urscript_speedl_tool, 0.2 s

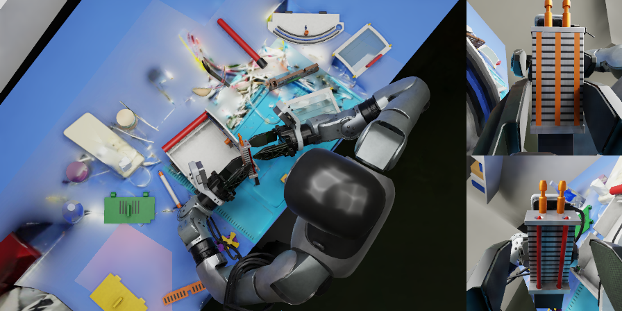R 45 1056 203, -95 -7 -30, -23 81 54, 61. L 26 1068 176, 70 -27 67, 23 -79 -56, 38. Camera 1206, 0 98 18, 100 0 0

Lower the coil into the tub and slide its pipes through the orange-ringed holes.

speedl(in_tool([0.000, 0.000, -0.016, 0.00, 0.00, 0.00]), a=5) # right
rq_move(66) # right
speedl(in_tool([0.000, 0.000, 0.000, 0.00, 0.00, 0.00]), a=5) # left
rq_move(255) # left
